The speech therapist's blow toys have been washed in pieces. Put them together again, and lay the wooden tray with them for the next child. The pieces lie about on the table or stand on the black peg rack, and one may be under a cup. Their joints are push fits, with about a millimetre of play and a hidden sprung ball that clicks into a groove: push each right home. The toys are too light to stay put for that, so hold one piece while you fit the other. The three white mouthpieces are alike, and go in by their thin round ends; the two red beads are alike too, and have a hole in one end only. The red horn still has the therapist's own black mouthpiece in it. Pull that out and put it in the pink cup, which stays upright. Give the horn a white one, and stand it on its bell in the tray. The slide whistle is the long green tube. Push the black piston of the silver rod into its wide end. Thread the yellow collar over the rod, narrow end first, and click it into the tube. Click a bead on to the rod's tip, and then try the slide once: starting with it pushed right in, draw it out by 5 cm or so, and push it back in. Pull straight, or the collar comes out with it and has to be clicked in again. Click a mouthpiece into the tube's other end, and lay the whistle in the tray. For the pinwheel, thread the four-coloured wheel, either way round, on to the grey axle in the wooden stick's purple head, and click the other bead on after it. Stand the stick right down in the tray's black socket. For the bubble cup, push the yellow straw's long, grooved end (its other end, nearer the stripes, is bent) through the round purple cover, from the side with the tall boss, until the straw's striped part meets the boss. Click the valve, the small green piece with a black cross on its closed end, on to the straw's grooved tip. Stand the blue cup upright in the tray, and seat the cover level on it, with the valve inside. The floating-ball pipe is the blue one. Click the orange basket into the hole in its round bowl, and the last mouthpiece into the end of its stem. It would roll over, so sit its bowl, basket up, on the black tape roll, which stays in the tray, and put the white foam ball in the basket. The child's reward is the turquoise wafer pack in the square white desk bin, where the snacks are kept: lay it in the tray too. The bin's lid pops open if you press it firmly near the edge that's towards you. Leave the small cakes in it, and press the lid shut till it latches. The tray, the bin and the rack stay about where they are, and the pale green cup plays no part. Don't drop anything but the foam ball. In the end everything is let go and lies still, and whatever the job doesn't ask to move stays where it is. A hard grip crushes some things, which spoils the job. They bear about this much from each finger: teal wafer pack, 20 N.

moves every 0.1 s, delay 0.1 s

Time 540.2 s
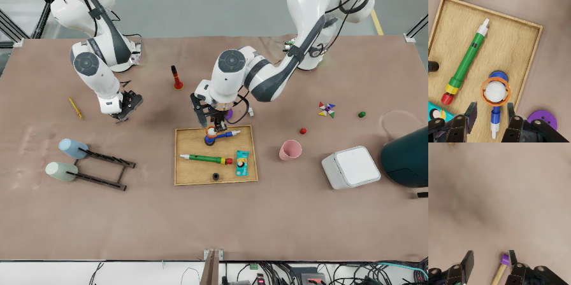C570 R400706364493599509439503420046e368566444 L501692339488599496464499593040e595585415

R462508531496516500500 L550505515506499491500
R462508531496516500500 L549503516505499491500
R463508530496516500500 L549502516505499490500
R464508530496515500500 L549501516505500490500
R465508529496515500500 L549501515504500490500
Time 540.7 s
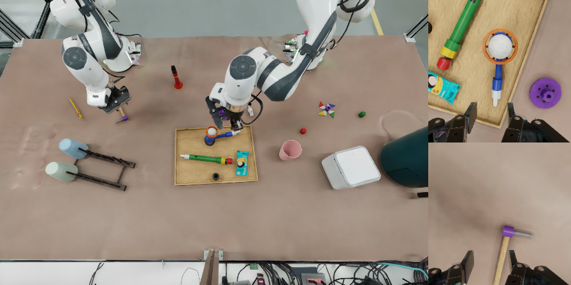C570 R387710375493599511425502434046e361565451 L519697344500600503462497593041e599581418

R470509525496513500500 L549502513504500490500
R474509522496512500500 L550502512504500489500
R477509519496511500500 L551502512503500489500
R484511513496507501500 L551502511503500489500
R489512508496504501500 L551502510503501489500
